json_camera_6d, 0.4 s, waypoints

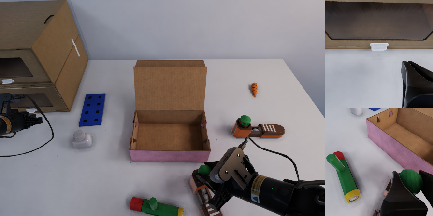R 107 158 484, -59 0 80, 66 -58 48, 31. L -453 33 672, -3 -11 99, 100 -4 2, 0. Camera 575, -1 -65 -76
{"right": {"position": [0.107, 0.158, 0.484], "rotation": [-0.463, -0.816, -0.346, 0.658, -0.578, 0.483], "gripper": 0.031}, "left": {"position": [-0.453, 0.033, 0.672], "rotation": [-0.036, -0.993, -0.114, 0.999, -0.039, 0.022], "gripper": 0.000}}

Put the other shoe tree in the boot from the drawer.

{"right": {"position": [0.102, 0.156, 0.488], "rotation": [-0.449, -0.816, -0.363, 0.659, -0.577, 0.483], "gripper": 0.020}, "left": {"position": [-0.453, 0.033, 0.672], "rotation": [-0.041, -0.992, -0.120, 0.999, -0.044, 0.022], "gripper": 0.000}}
